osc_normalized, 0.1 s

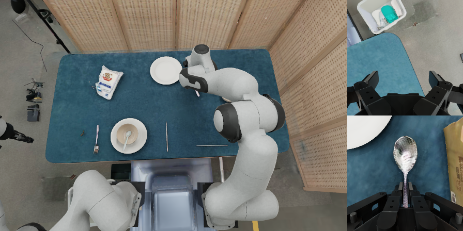R 643 -126 35, -2 0 -100, 42 -91 -1, 7. L 262 704 192, -1 0 -100, 32 95 0, 85. Camera 72 4 1107, 32 -1 -95, 1 -100 1

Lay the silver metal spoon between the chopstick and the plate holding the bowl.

[-0.081, 0.053, 0.005, 0.001, -0.001, -0.018, 1.00, 0.000, 0.000, 0.000, 0.000, 0.000, 0.000, -1.00]
